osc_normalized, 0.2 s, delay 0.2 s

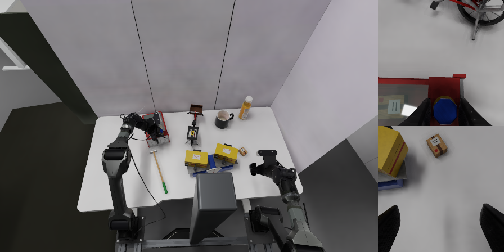R 212 -324 177, 52 2 -86, 3 -100 -1, 82. L 473 171 101, 13 -55 -82, -97 -25 1, 27. Camera -127 34 1072, 55 -3 -84, -5 -100 0

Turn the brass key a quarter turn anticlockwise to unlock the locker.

[0.000, 0.000, 0.000, 0.000, 0.000, 0.000, -0.65, 0.004, -0.001, -0.001, 0.003, 0.004, -0.003, 1.00]
